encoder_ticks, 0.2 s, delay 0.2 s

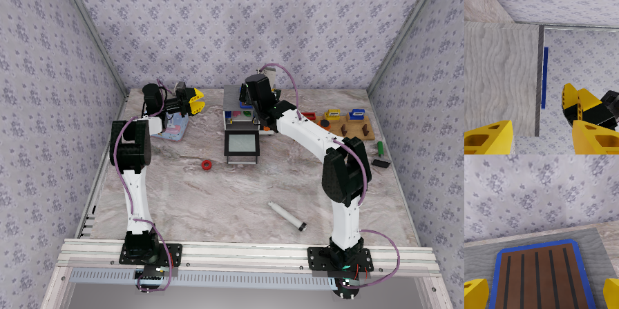R joints 35 114 99 -14 31 26, 516 -46 236, 90 1 -43, -6 -99 -15, 79. L joints 3 132 86 45 75 -92, 534 170 169, 30 -95 -2, 5 0 100, 40. Camera -167 13 906, 53 4 -85, 3 -100 -2
2450,3350,3175,1888,2395,2343,79,2081,3549,3026,2563,2902,1002,40

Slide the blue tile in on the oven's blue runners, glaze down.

2422,3397,3238,1835,2352,2345,80,2081,3549,3026,2563,2902,1002,41
